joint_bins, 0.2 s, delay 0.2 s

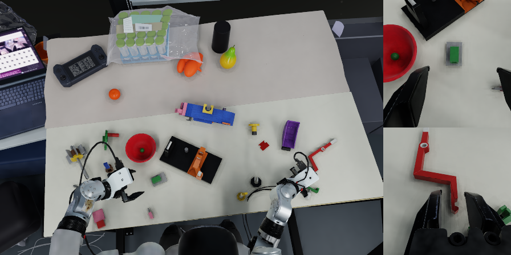R joints -12 -5 -32 -15 23 44 -36, 268 -370 29, 48 -75 -46, -84 -54 1, 23. L joints -58 115 -77 -16 -64 -7 -48, 229 207 123, 30 -64 -71, -91 -42 -1, 65. Camera 64 33 1021, 36 0 -93, -1 -100 -1

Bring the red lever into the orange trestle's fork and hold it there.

126 125 128 139 127 121 132 69 128 128 128 128 128 128 128 204
